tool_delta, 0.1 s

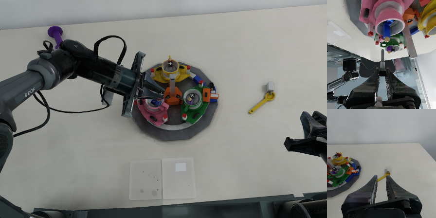R 297 473 200, -5 42 90, 100 2 4, 19. L -35 526 296, 80 60 -6, 18 -14 97, 14. Camera 695, -4 90 43, 100 4 0

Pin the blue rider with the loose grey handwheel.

R500500500500500500499 L509517486490490488486
